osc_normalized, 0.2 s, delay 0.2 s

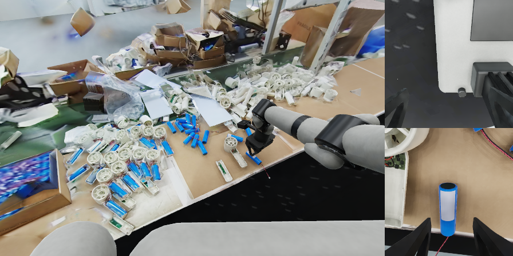R 552 -213 50, 0 0 -100, 59 -81 1, 46. L 77 186 -209, 0 0 -100, 0 -100 0, 89. Base. Camera 64 62 694, 70 -1 -72, -1 -100 0

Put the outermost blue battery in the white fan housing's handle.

[-0.003, -0.001, -0.038, 0.003, 0.000, 0.002, -0.04, 0.000, 0.000, 0.000, 0.000, 0.000, 0.000, -0.98, 0.000, 0.000, 0.000]
